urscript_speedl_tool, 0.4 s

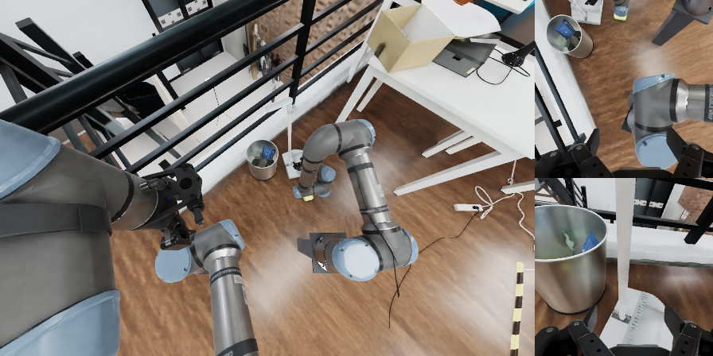R 218 1021 503, -40 66 64, 78 -13 62, 88. L -196 400 43, 0 100 0, 39 0 -92, 87. Camera 1322, 0 94 33, 100 0 0

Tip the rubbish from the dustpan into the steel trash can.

speedl(in_tool([0.000, 0.000, 0.000, 0.00, 0.00, 0.00]), a=5) # right
rq_move(1) # right
speedl(in_tool([0.000, 0.000, 0.000, 0.00, 0.00, 0.00]), a=5) # left
rq_move(0) # left
